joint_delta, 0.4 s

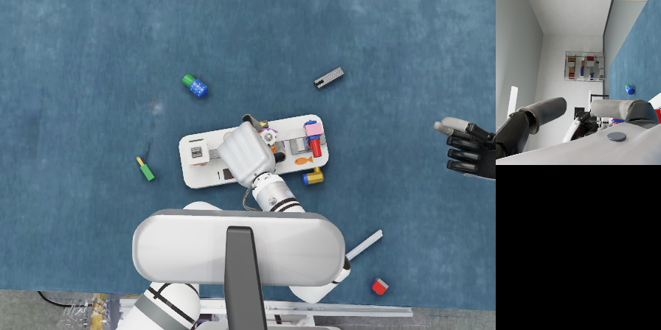R joints 23 -72 72 -53 121 74 -100, 418 -304 217, 62 78 5, 5 2 -100, 23, tips -1 95 123, -16 115 150, -14 79 81, -30 80 71, -46 83 61. L joints -119 -115 -22 -70 -59 101 12, 404 4 151, 52 -47 -71, 69 73 2, 39, tips 1 87 128, 20 123 148, 18 80 82, 34 81 71, 54 79 71. Camera 199 41 1120, 15 0 -99, 1 -100 0

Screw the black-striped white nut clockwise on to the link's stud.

R500500500500500500500503t500500500i500500500l500500500 L498499498501499500501491t500500500i500497499
